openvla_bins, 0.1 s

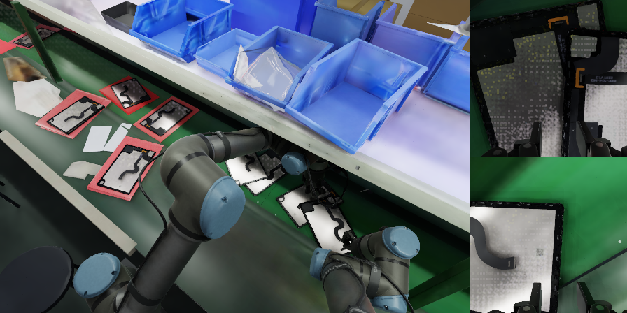R 382 334 931, -4 43 90, 31 86 -40, 36. L 300 152 1089, 8 73 68, 31 63 -71, 36. Camera 975, 0 -62 -78

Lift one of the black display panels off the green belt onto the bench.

129 125 130 128 128 128 104 130 128 128 128 128 128 106
